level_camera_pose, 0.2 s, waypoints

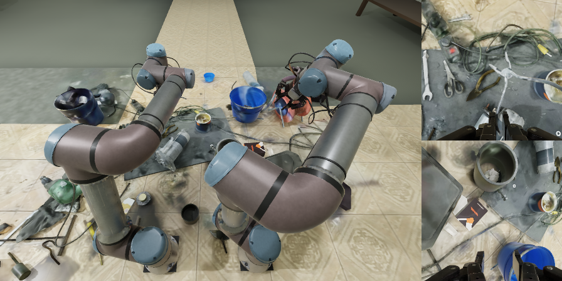R 319 532 651, -23 92 33, -71 -39 59, 40. L -232 646 798, -3 99 12, 99 0 17, 10. Camera 948, 0 77 63, 100 0 0
R580633413477592533429461559040 L442661449497599512599500517010

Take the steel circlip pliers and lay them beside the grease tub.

R580633413477592533429461559041 L444661450497599513598500520000
